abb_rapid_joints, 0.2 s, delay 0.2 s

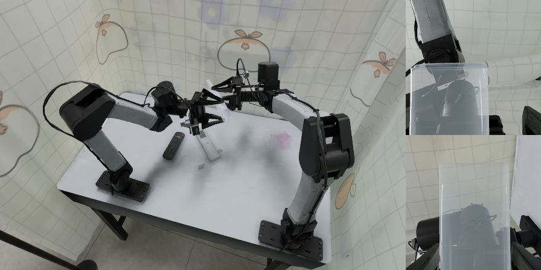R joints 30 101 78 -2 -66 69, 315 46 287, -14 98 -17, -1 -17 -98, 51. L joints -30 82 34 62 55 76, 240 11 284, 7 -99 13, -4 -13 -99, 78. Camera -295 -103 812, 61 20 -77, 31 -95 1
T_ROB_R: MoveAbsJ [29.6,101.3,78.3,-2.3,-66.5,68.6], vmax, fine, tool0;
T_ROB_R: g_MoveTo 51.0;
T_ROB_L: MoveAbsJ [-30.0,82.4,33.7,61.8,55.4,76.4], vmax, fine, tool0;
T_ROB_L: g_MoveTo 78.2;

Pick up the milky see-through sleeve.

T_ROB_R: g_MoveTo 10.2;
T_ROB_L: MoveAbsJ [-30.0,82.4,35.2,61.6,54.4,76.5], vmax, fine, tool0;
